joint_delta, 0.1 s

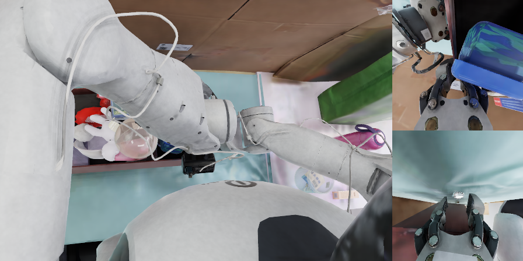R joints -49 -38 3 -90 110 30 -9, 245 -117 21, -4 59 -81, -100 -7 -1, 46. L joints -8 -96 36 -96 77 -37 -30, 303 -100 166, 26 -23 -94, -2 97 -24, 3. Camera 127 209 972, 15 -38 -91, -7 -92 37

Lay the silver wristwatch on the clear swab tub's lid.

R498495500503501498498499 L500500500500500500500497
